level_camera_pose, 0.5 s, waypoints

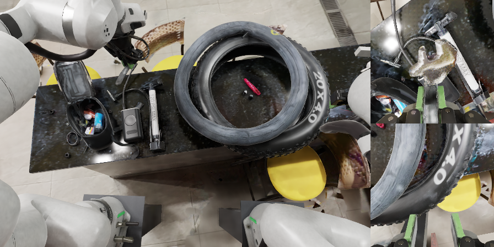R 457 612 272, 1 99 17, 100 0 -4, 44. L -203 641 441, -2 100 1, 92 2 -39, 18. Camera 907, -1 94 33, 100 1 0
R614653318501599517600500496044 L449660360498600501592502461018

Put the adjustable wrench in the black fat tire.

R614653318501599517600500495044 L506665371500600500590500457000
